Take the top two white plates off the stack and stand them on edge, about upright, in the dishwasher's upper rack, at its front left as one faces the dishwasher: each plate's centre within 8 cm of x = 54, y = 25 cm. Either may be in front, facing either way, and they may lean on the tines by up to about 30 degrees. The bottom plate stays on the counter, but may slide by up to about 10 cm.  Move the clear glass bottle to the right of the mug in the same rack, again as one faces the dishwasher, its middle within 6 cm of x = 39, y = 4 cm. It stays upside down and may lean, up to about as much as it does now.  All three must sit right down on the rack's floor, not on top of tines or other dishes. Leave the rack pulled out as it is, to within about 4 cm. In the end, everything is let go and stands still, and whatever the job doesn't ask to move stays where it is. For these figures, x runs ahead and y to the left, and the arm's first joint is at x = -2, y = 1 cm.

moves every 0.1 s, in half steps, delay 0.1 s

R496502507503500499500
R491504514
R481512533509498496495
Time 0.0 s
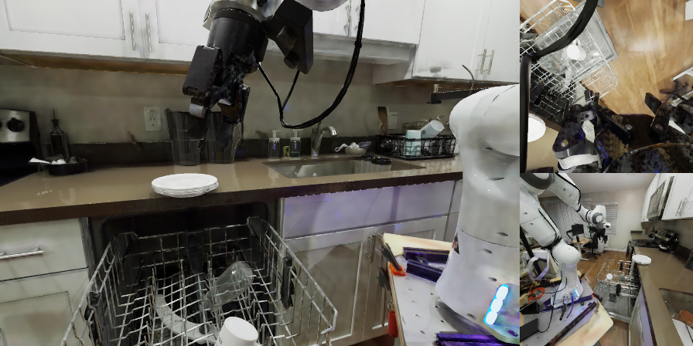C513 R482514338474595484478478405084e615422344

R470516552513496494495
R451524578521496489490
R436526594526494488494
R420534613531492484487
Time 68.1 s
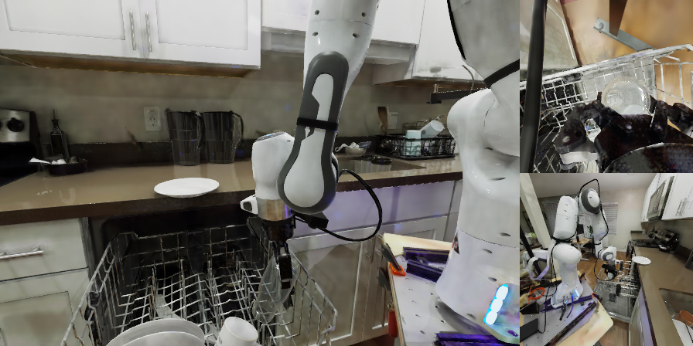C513 R515601386510599504507503400075e556437359

R483570504498514515490
R486566503498516515490
R488564500499518513490
R494558499499520513490
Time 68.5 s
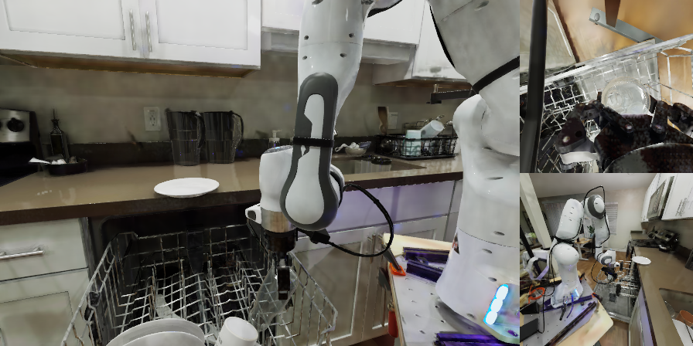C513 R514609386503600502499502400075e550443364

R497552498500520512490
R497542498499518509490
R498536499499516506490
R496526500499512506490
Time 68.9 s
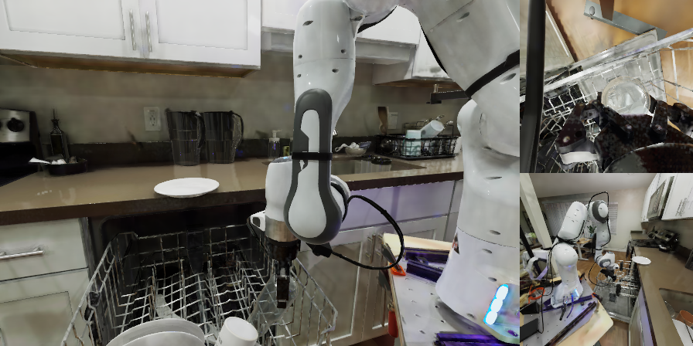C513 R514614386499600502492502400075e547446368

R494522501500508504490
R494520501500506504490
R494520501501506503490
R494520501501506503490
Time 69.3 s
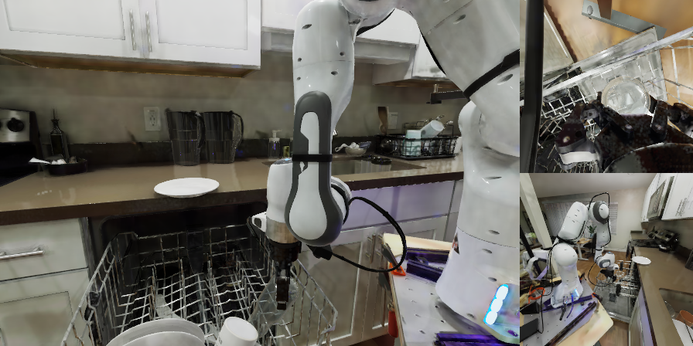C513 R514614386499600502490502401075e547447369

R494520501
R494520501
R494520501
R494520501
R494520501
R493520503
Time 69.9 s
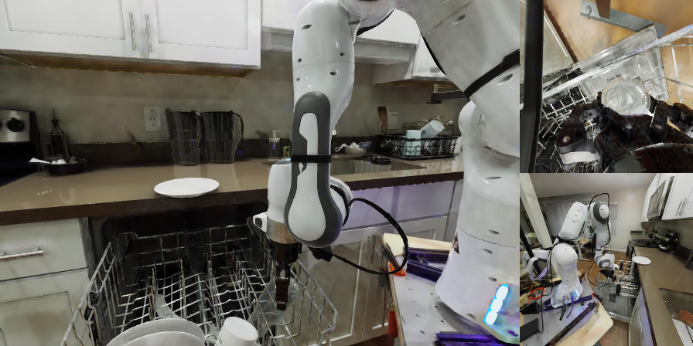C513 R514614385498600502487502401075e546447368

R493518503
R493518503
R493518503499498502514
R493518503499498502509
R493518503499498502509
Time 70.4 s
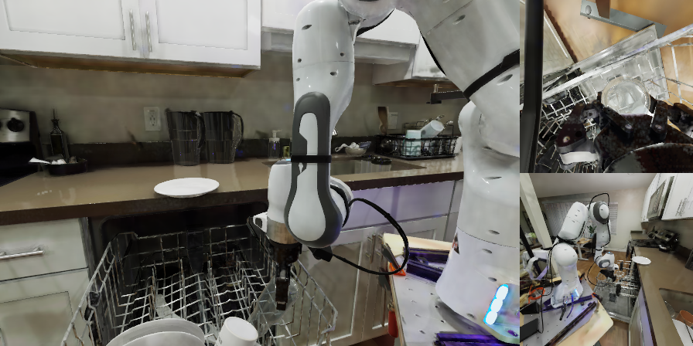C513 R514614385498600502487502401078e546447369

R496518502
R500516504
R501512506
R502508508
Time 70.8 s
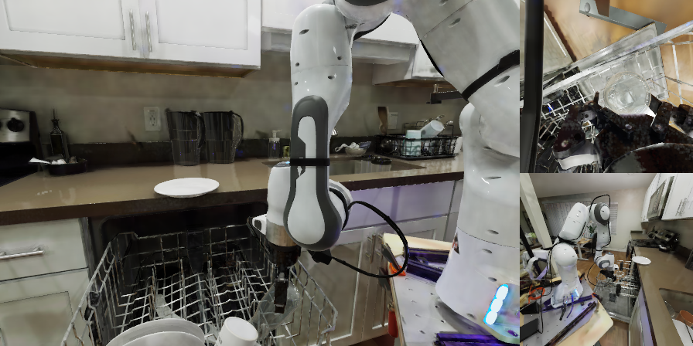C513 R513616385497600502488502401084e545449370

R502504508
R502502508
R503500507
R501500506
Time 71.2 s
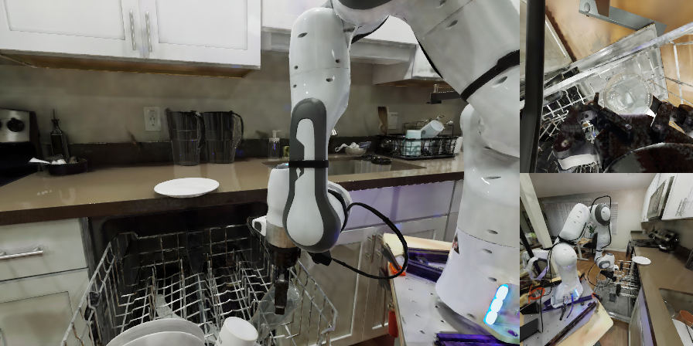C513 R513617385497600502488501401084e545449370

R501492506
R501486506
R503468507
R504450505
R504424505
R509402501
R517378496
R522362491
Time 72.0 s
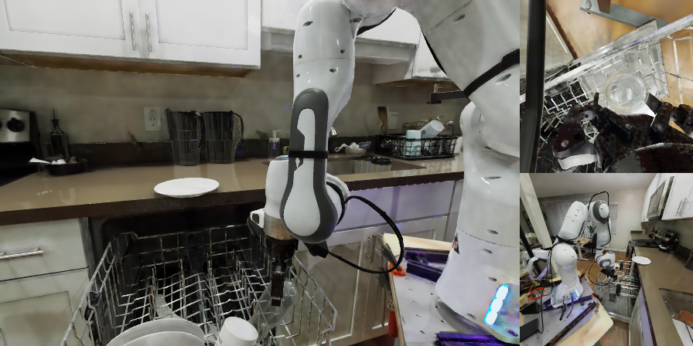C513 R511609387495600503488502401084e551443367

R527356484
R528356478
R530380471
R531406470
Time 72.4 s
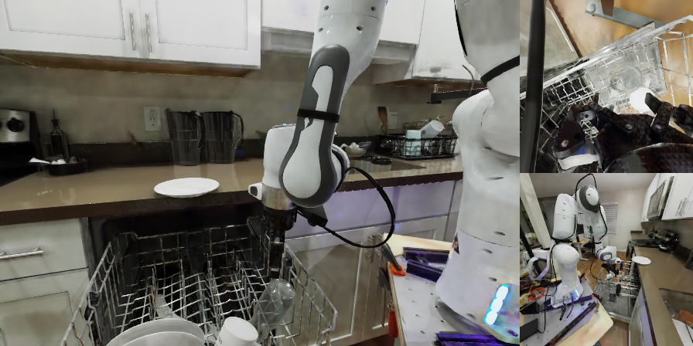C513 R510591389495600504488503401084e564432360

R532440471496502495500
R531466473496502495500
R530482474496500495500
R527488477497500493500
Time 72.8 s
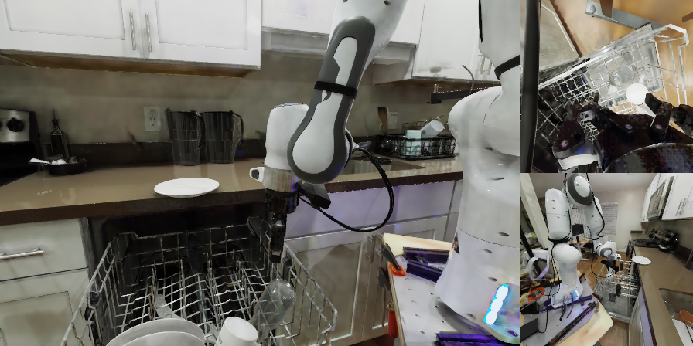C513 R511585388495600503488503401084e572428358

R524490477497500493500
R521488478
R520488479
R522488481
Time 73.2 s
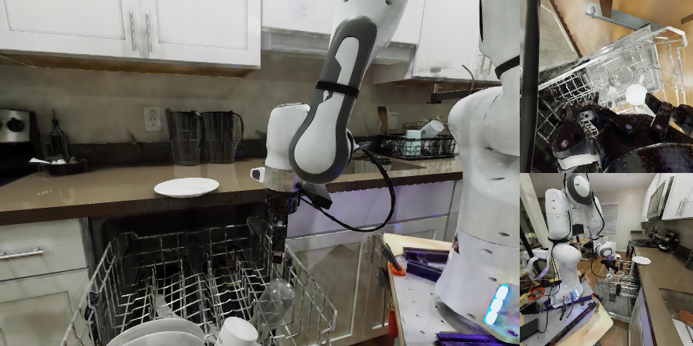C513 R511585388495600503488503401084e573428358

R522488481
R522488481
R520488479
R520488479
R516488482
R516488486
R516490486
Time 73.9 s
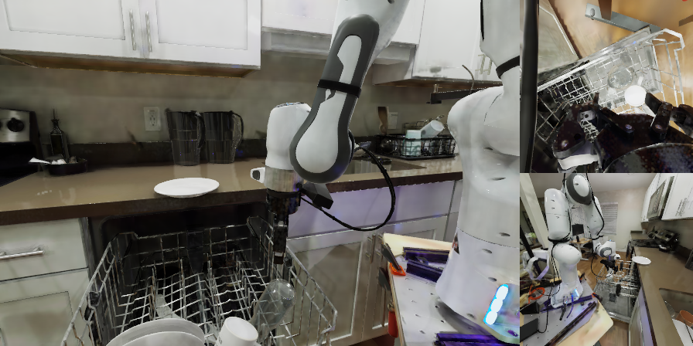C513 R512585387497600503488502401084e573427358

R512490489
R511492490
R508494491
R508494491
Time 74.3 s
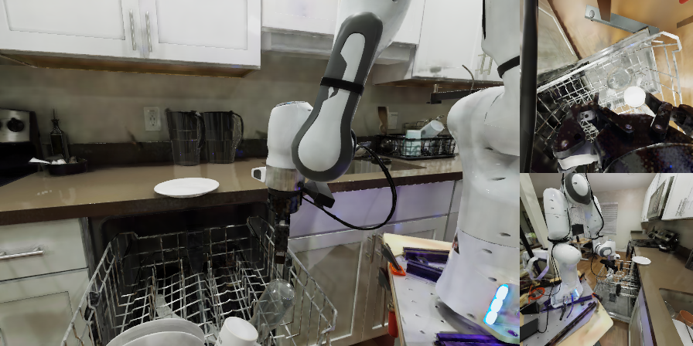C513 R513585386497600502488502401084e574427358

R507494493
R507494493
R507494493
R507494493
R507494493
R507494493
R505496496
R504498498
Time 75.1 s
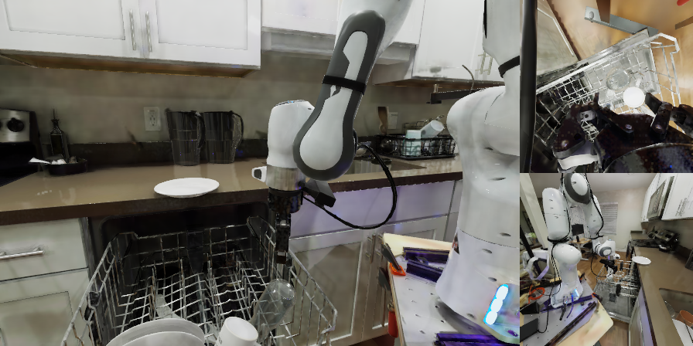C513 R513584386498600502488502401084e575427357

hold
hold
hold
hold
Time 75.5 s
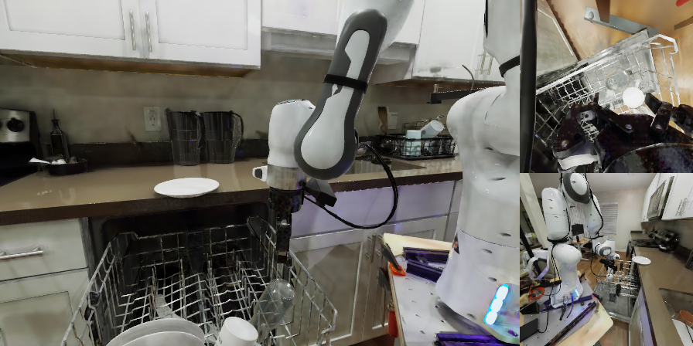C513 R514584385498600502488502401084e576426357

hold
hold
hold
hold
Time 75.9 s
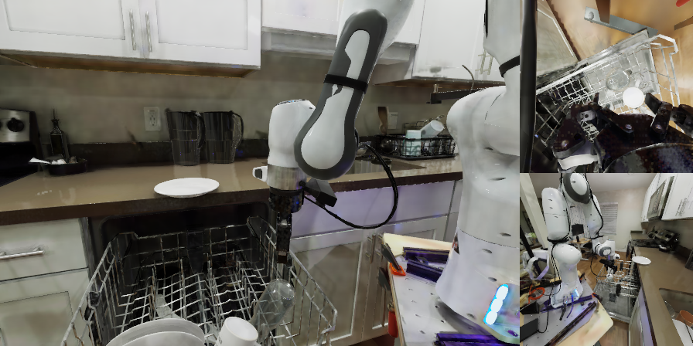C513 R514584385498600502488502401084e576426357

hold
hold
hold
hold
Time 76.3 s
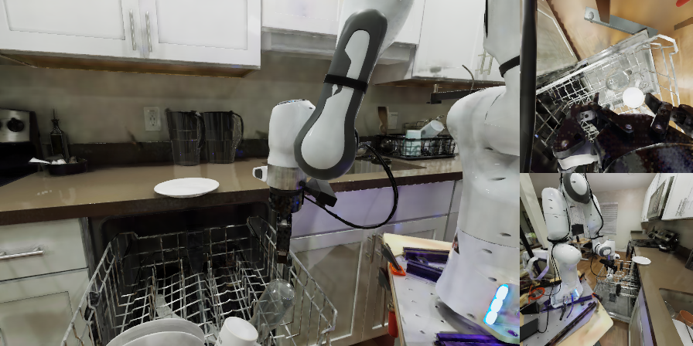C513 R514584385498600502488502401084e576426357

hold
hold
hold
hold
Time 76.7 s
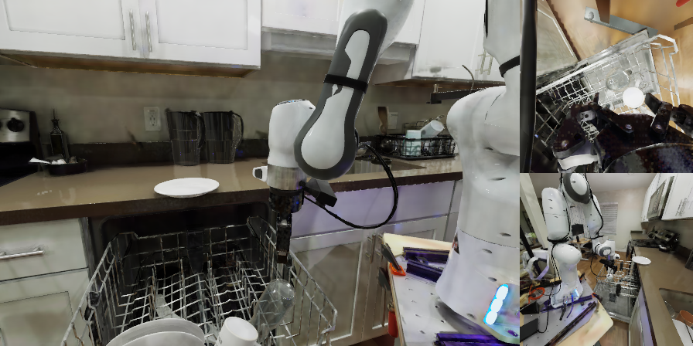C513 R514584385498600502488502401084e576426357

done
